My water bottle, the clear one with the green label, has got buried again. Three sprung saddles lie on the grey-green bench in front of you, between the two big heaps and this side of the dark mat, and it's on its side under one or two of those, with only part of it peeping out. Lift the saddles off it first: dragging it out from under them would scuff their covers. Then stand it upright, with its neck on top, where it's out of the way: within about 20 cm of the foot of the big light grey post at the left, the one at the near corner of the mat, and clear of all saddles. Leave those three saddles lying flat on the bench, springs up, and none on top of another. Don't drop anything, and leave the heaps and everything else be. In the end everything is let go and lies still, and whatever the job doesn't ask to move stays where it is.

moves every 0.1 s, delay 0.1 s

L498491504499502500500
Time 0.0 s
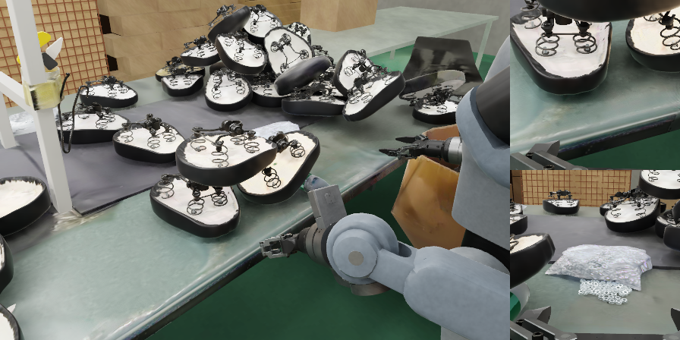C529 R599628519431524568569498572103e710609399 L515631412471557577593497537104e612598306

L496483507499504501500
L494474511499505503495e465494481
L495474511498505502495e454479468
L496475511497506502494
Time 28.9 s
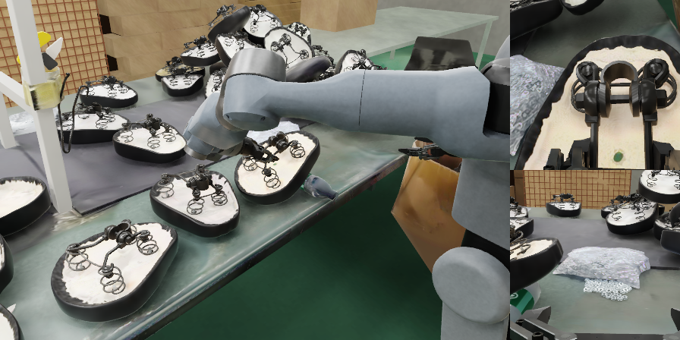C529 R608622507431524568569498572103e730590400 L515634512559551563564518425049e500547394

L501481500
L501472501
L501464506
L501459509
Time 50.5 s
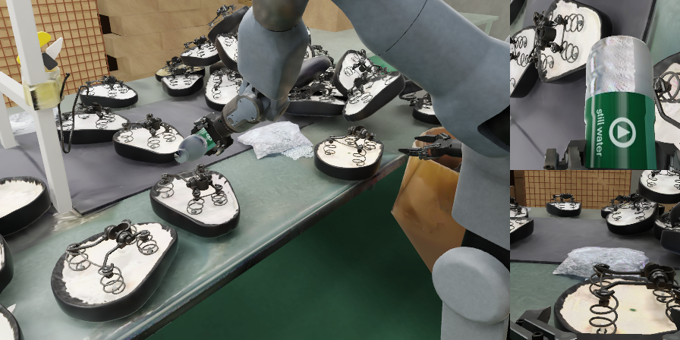C529 R608622507431524568569498572103e730590400 L460610479444563554556577470055e509496377

L467495489491508508490
L469495489493504507490
L468493491493504508490
L466496490490507508490
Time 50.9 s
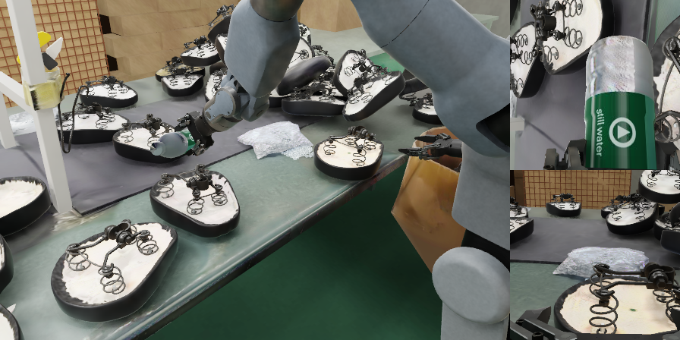C529 R608622507431524568569498572103e730590400 L450609476442562553546578458055e511493379

L468495489493504507490
L468494491493504508490
L466497490489507509490
L469497490491505507490e499503506
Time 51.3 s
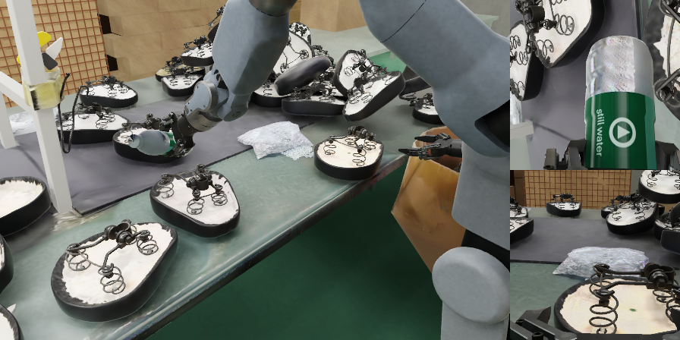C529 R608622507431524568569498572103e730590400 L438608472441563550531575442055e513492383

L468498490492504507490e497505505
L465499490490506509490
L470498491491504508490
L472498492492503507490
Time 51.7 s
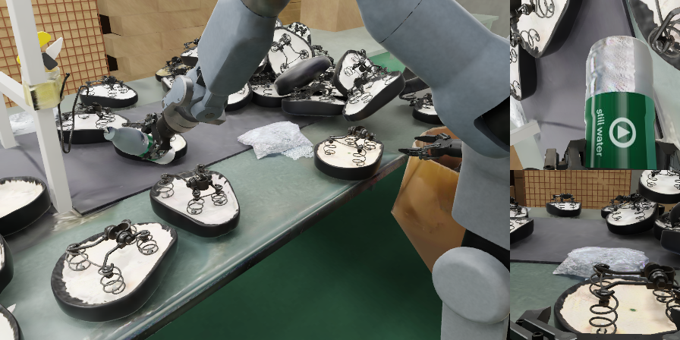C529 R608622507431524568569498572103e730590400 L427608468438563547518569430055e513493387

L472499492491505507490
L467499489490505508490
L466499491490505508490e496511509
L467499492490505508490e495512509
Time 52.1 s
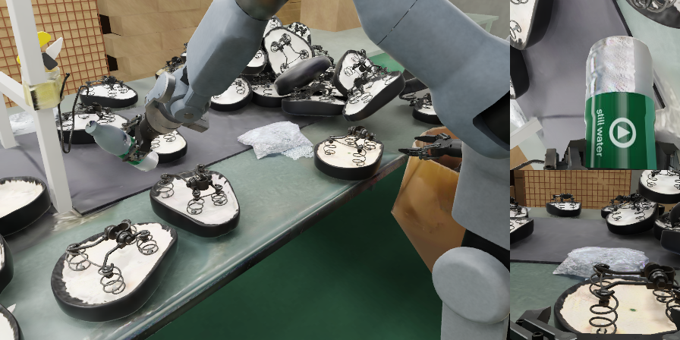C529 R608622507431524568569498572103e730590400 L416608465436563544505560420055e513495392

L467499492490504508490
L467500492490505509490
L468500493490505509490
L468501492490505509490
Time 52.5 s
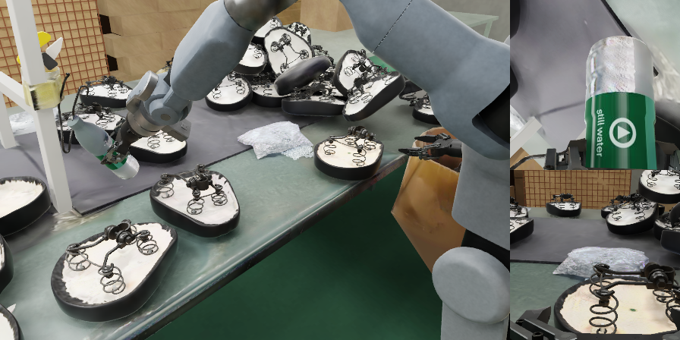C529 R608622507431524568569498572103e730590400 L405610462433562540492548413055e512501397

L468501495489505509490
L468503496489505509490
L468504497489505509490e493525510
L470508499489505510490e493528510
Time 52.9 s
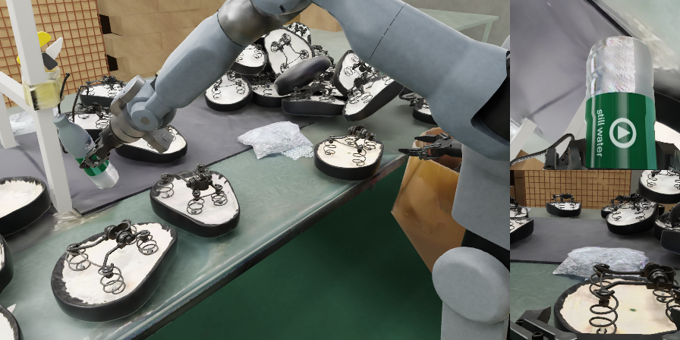C529 R608622507431524568569498572103e730590400 L393612461429560536480532407055e510509403

L472510501490505510490
L480515507491504509490
L485517511492503508490
L492522516492503507490
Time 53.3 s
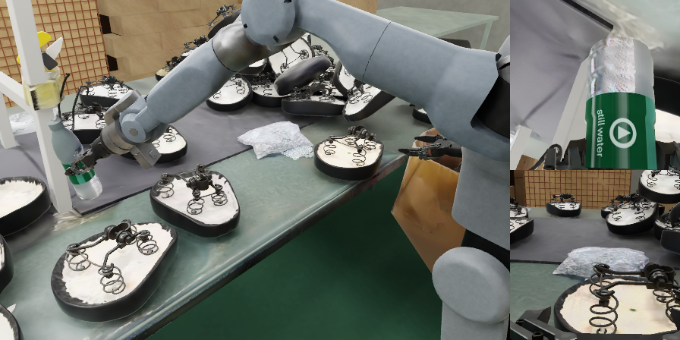C529 R608622507431524568569498572103e730590400 L385619462424556533471515406055e508521408

L495525516493502507490
L497525516494502507490
L497516512496501505490
L497512508498500503490
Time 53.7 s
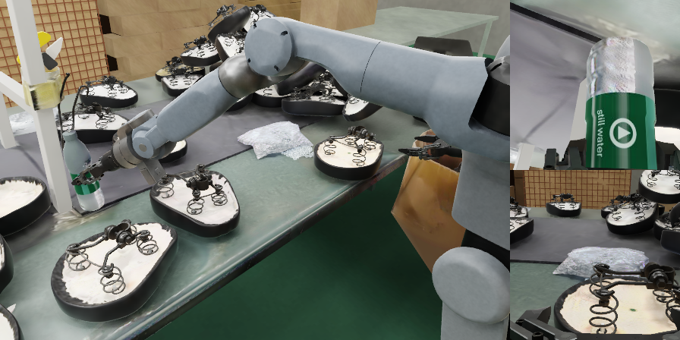C529 R608622507431524568569498572103e730590400 L384630468421553530467504406055e510534415

L496511505499500503490
L498513504
L498511503
L497506503500500502490
